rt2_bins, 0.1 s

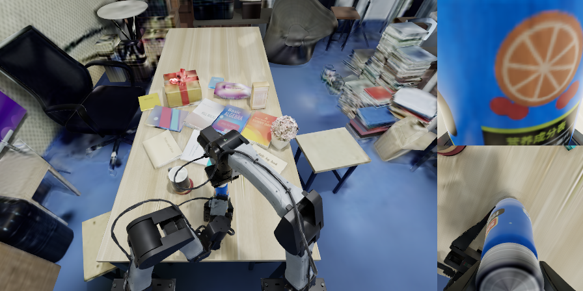R 307 -15 203, 15 7 -99, 42 -91 0, 41. L 301 -12 66, 95 -16 -25, -17 -99 -1, 62. Camera -83 -16 877, 63 1 -78, 0 -100 -2

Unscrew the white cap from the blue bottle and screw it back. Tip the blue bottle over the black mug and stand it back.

0 129 129 128 129 128 95 255 128 128 128 128 128 128 199
